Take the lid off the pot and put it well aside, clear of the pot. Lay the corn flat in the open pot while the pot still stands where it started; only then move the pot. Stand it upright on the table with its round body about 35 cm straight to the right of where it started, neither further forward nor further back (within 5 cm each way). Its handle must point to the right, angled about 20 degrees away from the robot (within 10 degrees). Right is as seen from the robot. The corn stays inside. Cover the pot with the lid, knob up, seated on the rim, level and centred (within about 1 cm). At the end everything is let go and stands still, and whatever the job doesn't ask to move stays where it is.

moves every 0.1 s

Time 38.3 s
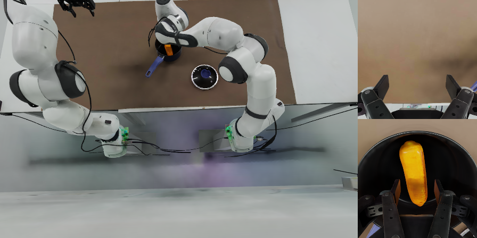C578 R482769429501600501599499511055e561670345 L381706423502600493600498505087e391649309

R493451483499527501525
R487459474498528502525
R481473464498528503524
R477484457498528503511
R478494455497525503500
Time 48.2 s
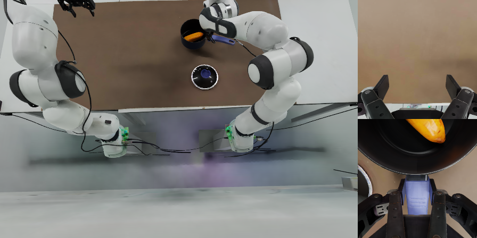C578 R548760435502600497535502594038e586652331 L381706423502600493600498505087e391649309

R542483510503471503490
R543483511503471503490
R544483511503471502490
R544483512503471502490
R544483513503472502490
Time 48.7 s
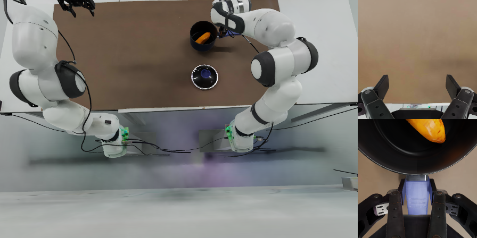C578 R565760440502600497500503600038e590652332 L381706423502600493600498505087e391649309

R532483510503479502490
R532484511503480502490
R533484513503479502490
R530484513503481502490
R535487516502481502490
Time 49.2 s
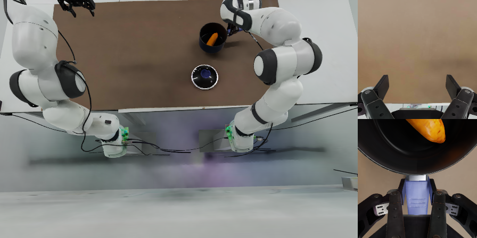C578 R578759444502600498475502597038e592652333 L381706423502600493600498505087e391649309

R538491519502481502490
R540494520502481502490
R529494518502486502490
R520502516502490502490
R512507513502493502490
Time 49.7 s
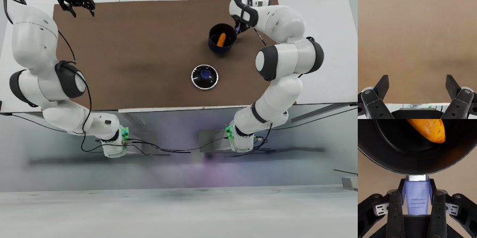C578 R590762448501600498460502591038e595654336 L381706423502600493600498505087e391649309

R508510512502494501490
R507509510502494501490
R507505509502495501490
R506502508502496501490
R504499507502497502490
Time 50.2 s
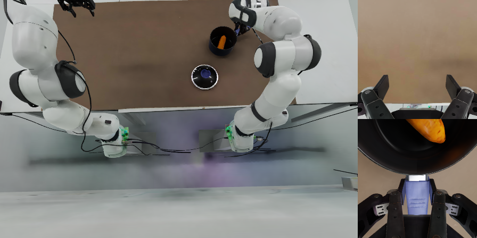C578 R592769449501600498456503590038e595656340 L381706423502600493600498505087e391649309

R503498506503497502490
R502499506503498501490
R502502506502498501490
R502504505502498501490
R502504506502498501490
R502504506502498501490
R502504505502498501490
R502504505502498501490
R501504505502498501490
R501504505502498501490
R502504505502498501490
R501504505502498501490
R501504505502498501490
R501504505502498501490
R501504505502498501490
R501504505502498501490
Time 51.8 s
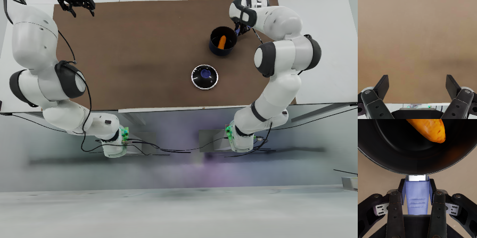C578 R593769449501600498455502589038e595656340 L381706423502600493600498505087e391649309

R501504505
R501504505
R501504505502500501540
R500503504502500500540
R500503504502500500540
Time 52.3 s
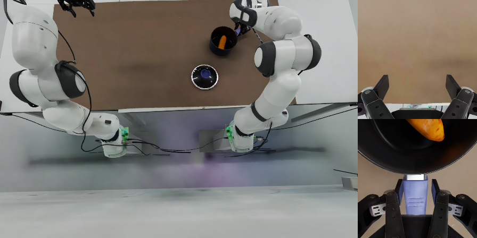C578 R593770451500600500454501589053e595656340 L381706423502600493600498505087e391649309

R499502502501500500540
R499500499500500501528
R499497497500500501514
R499496497
R499495497
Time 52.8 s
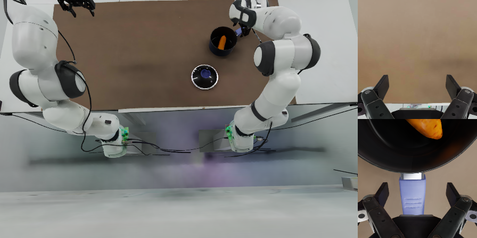C578 R593771452500600501455500589087e595657341 L381706423502600493600498505087e391649309

R498495497
R498495496
R498496496
R498495496
R498495496
R498495496
R498486496
R498477496
R494457491499502500500
R490440484499505500500
R482443472499511500500
R475454462499516500500
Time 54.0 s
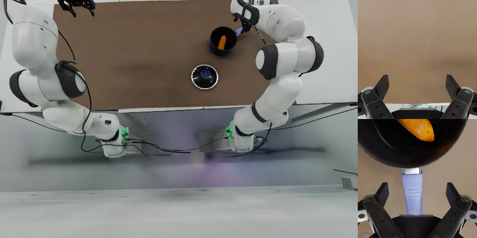C578 R591761451499600501458499591087e595654337 L381706423502600493600498505087e391649309

R474471457499517499500
R472486451498519499500
R472495448498521498500
R480497457498517498500
R481497458499519498500
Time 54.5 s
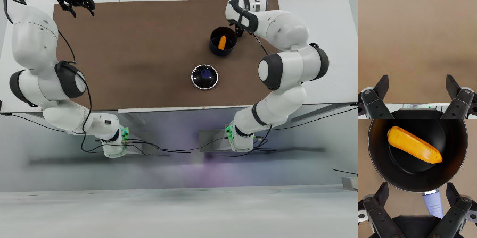C578 R579756438498600499482501598087e594649325 L381706423502600493600498505087e391649309

R481496458500522497500
R478496456501525497500
R476496453501526497500
R477495453501527497500
R479495453501527497500
